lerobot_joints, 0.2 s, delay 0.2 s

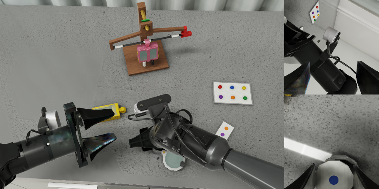R joints 55 96 -68 -11 51 46, 228 -1 44, 27 14 -95, 31 -95 -5, 44. L joints -4 48 -30 -85 57 -18, 195 107 190, 46 -86 -22, 50 4 86, 57. Camera -1 -5 715, 46 7 -88, 6 -100 -4
{"right_j1.pos": 54.9, "right_j2.pos": 96.0, "right_j3.pos": -68.4, "right_j4.pos": -11.3, "right_j5.pos": 50.9, "right_j6.pos": 46.0, "right_grip.pos": 44, "left_j1.pos": -4.2, "left_j2.pos": 48.3, "left_j3.pos": -30.1, "left_j4.pos": -84.5, "left_j5.pos": 56.8, "left_j6.pos": -17.6, "left_grip.pos": 57}

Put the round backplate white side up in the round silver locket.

{"right_j1.pos": 54.9, "right_j2.pos": 95.6, "right_j3.pos": -68.4, "right_j4.pos": -12.3, "right_j5.pos": 54.9, "right_j6.pos": 46.3, "right_grip.pos": 39, "left_j1.pos": -4.2, "left_j2.pos": 48.3, "left_j3.pos": -30.0, "left_j4.pos": -84.5, "left_j5.pos": 56.8, "left_j6.pos": -17.6, "left_grip.pos": 58}
